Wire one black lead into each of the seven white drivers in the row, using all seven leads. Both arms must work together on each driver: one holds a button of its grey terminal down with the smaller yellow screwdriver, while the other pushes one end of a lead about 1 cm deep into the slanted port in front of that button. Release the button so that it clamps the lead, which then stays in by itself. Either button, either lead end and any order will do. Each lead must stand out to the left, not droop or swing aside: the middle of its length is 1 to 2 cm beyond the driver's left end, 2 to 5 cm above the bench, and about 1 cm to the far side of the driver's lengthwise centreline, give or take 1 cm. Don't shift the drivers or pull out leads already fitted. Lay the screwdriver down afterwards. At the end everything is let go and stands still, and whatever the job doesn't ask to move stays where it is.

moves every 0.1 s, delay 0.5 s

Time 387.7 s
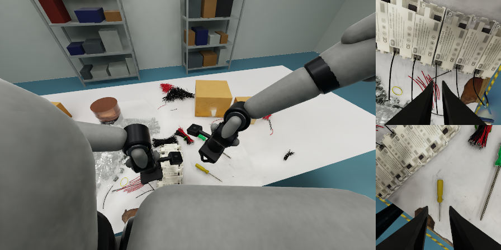C547 R519618316477597508558507581033e575503290 L470628301500600504531504405013e419523271

hold
hold
L499501494501499497500
L498501489501499494500
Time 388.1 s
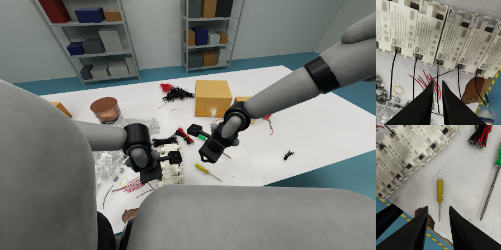C547 R519618316477597508558507581033e575503290 L470628302499600504531504405013e419523270

L496500484501498492500
L498499486502498491500
L498499487501498492500
L499499490501498494500
L500498492501499495500
L501499492501500495500e502490488
L500499493501499495500e503491489
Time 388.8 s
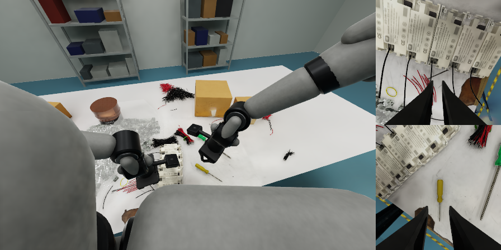C547 R519618316477597508558507581033e575503290 L469629298508600506532503405013e417520264

L496499497502498496500
L499498498502499496500
L498501496
hold
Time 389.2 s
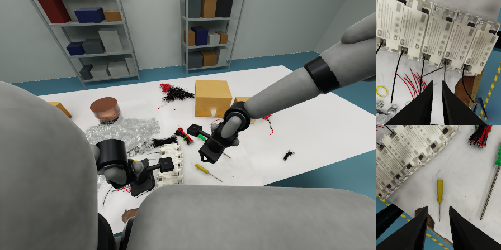C547 R519618316477597508558507581033e575503290 L468628293517598507534501406013e416517257

hold
hold
L500506502
L500510502
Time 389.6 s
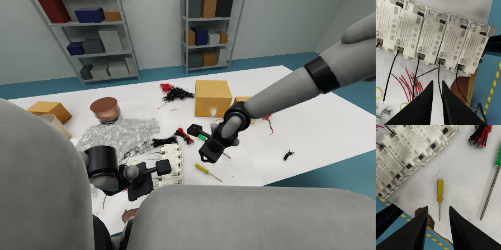C547 R519618316477597508558507581033e575503290 L468628291522597508536500407013e416514252

L500511501
L502506502
L502505502
L502507502
L502509502
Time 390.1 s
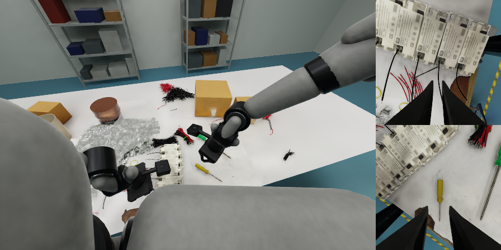C547 R519618316477597508558507581033e575503290 L467630290522597508536500407013e416515253

L502506502
L502505501
L502504502
L501504502
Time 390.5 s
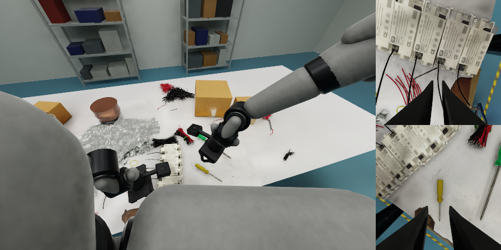C547 R519618316477597508558507581033e575503290 L468632291522597508535500406013e416516255

L501502502
L501501502
L501501502
L501501502
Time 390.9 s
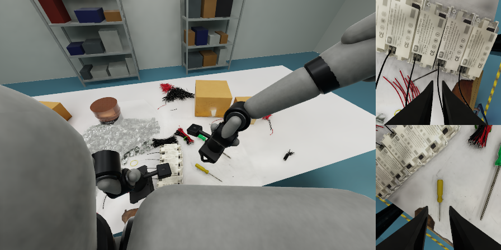C547 R519618316477597508558507581033e575503290 L468634291522597508535500406013e416518257

hold
hold
hold
L500501500500500500495
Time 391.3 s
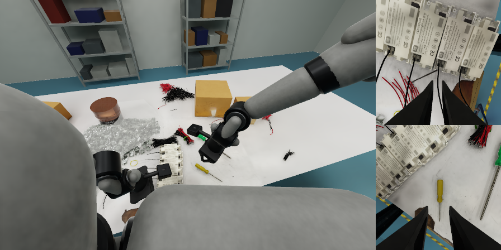C547 R519618316477597508558507581033e575503290 L468634291522597508535500406013e416518258

L500501500500500500495
L500501500500500500495
L500501500500500500495
hold
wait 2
